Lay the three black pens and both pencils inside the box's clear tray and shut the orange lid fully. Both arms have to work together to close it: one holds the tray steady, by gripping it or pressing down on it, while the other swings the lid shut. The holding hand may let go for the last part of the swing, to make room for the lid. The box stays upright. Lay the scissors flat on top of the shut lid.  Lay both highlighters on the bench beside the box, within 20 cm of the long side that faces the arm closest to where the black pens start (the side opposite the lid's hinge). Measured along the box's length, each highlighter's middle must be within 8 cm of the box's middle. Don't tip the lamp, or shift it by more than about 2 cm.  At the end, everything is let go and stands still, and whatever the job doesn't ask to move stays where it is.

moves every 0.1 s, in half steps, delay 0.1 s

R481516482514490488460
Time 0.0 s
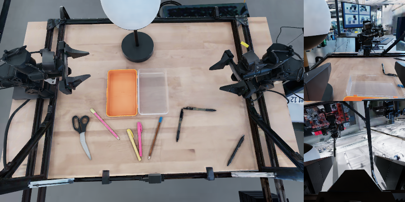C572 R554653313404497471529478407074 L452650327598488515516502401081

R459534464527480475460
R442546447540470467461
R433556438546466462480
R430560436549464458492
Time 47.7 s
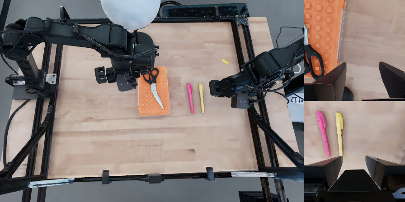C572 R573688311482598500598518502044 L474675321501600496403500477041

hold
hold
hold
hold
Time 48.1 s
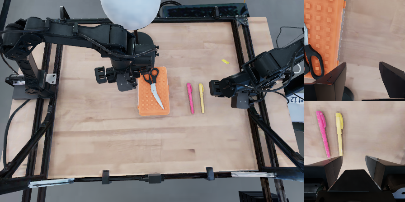C572 R573688311482598500598518502044 L475675321501600496403500477041

hold
hold
hold
hold
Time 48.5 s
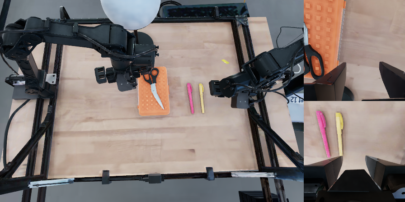C572 R573688311482598500598518502044 L475675321501600496403500477041

done
